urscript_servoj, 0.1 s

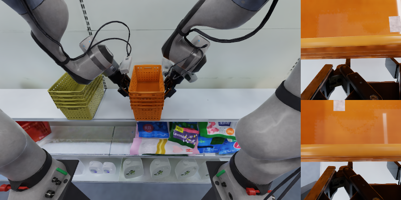R joints 10 7 17 -143 54 151 69, 417 -103 102, -2 47 -88, 100 1 -1, 62. L joints -30 7 -1 -142 -62 152 -67, 415 70 111, 1 -50 -87, -100 -1 -1, 62. Camera -205 -51 628, 74 2 -67, 2 -100 -2
servoj([0.1749, 0.1209, 0.2939, -2.5036, 0.9363, 2.6432, 1.1984]) # right
rq_move(75) # right
servoj([-0.5261, 0.1145, -0.0186, -2.4796, -1.0737, 2.6539, -1.1652]) # left
rq_move(76) # left

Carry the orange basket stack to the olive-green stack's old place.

servoj([0.1714, 0.1198, 0.2927, -2.5008, 0.9487, 2.6324, 1.1840]) # right
rq_move(77) # right
servoj([-0.5259, 0.1193, -0.0165, -2.4746, -1.0683, 2.6469, -1.1725]) # left
rq_move(77) # left
